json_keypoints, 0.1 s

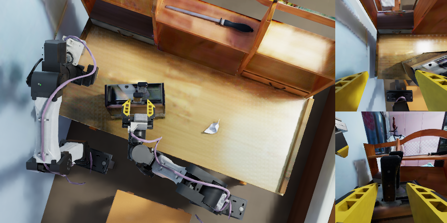R 228 106 256, 96 27 12, 28 -96 -8, 55. L 271 324 326, 49 1 -87, 0 -100 -1, 94. Camera 12 -63 1507, 17 5 -98, 31 -95 0
{"right": {"points": [113.3, 74.1, 241.9, 217.6, 142.3, 258.7, 238.5, 70.4, 252.9]}, "left": {"points": [211.9, 322.0, 430.5, 270.7, 266.4, 325.2, 270.6, 380.7, 326.7]}}

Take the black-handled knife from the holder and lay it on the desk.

{"right": {"points": [123.0, 81.0, 235.7, 224.4, 152.3, 256.0, 247.9, 81.8, 248.9]}, "left": {"points": [211.9, 322.0, 430.6, 270.8, 266.3, 325.2, 270.6, 380.7, 326.7]}}
